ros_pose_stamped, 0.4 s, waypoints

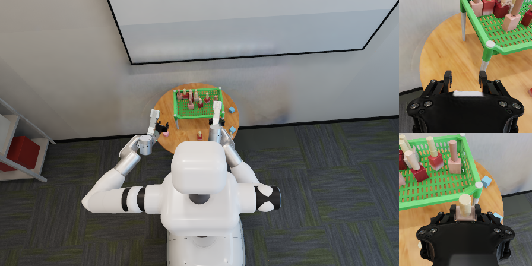R 513 -100 197, 75 -12 -65, -15 -99 1, 29. L 497 212 185, 80 -19 -56, -23 -97 0, 38. Camera -194 -13 1340, 48 1 -88, -1 -100 -2
right_pose: {position: {x: 0.5127, y: -0.1002, z: 0.1970}, orientation: {x: 0.905, y: -0.066, z: 0.418, w: 0.037}}
right_gripper: {position: 0.0288}
left_pose: {position: {x: 0.4970, y: 0.2122, z: 0.1853}, orientation: {x: 0.878, y: -0.102, z: 0.464, w: 0.056}}
left_gripper: {position: 0.0384}

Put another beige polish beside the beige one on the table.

right_pose: {position: {x: 0.4935, y: -0.1182, z: 0.1509}, orientation: {x: 0.898, y: -0.141, z: 0.412, w: 0.061}}
right_gripper: {position: 0.0000}
left_pose: {position: {x: 0.4968, y: 0.2126, z: 0.1853}, orientation: {x: 0.879, y: -0.095, z: 0.465, w: 0.053}}
left_gripper: {position: 0.0372}
